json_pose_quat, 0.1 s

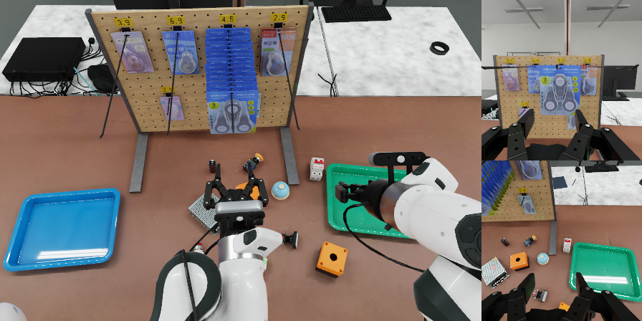R 337 -267 386, 64 4 -77, 6 -100 0, 66. L 376 13 399, 100 6 1, 6 -100 -1, 66. Camera -4 -2 1010, 55 0 -84, 0 -100 0
{"right": {"position": [0.337, -0.267, 0.386], "rotation": [0.013, -0.939, -0.028, -0.341], "gripper": 0.066}, "left": {"position": [0.376, 0.013, 0.399], "rotation": [0.024, -0.705, -0.019, -0.709], "gripper": 0.066}}

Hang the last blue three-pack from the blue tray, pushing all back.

{"done": true}
